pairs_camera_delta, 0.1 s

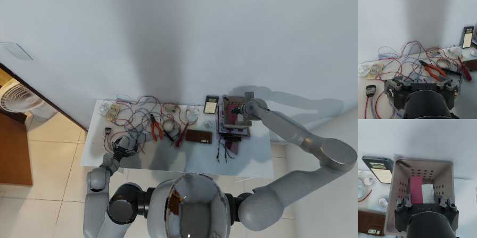R 356 -40 1212, -1 4 100, 100 -2 1, 64. L -278 123 1127, 28 -51 81, 94 34 -11, 102. Camera 1255, 0 -37 -93

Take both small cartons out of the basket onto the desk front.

R: position x=+1 y=-20 z=-44 rotation rx=+0.4 ry=+1.1 rz=+2.2 grip=-6
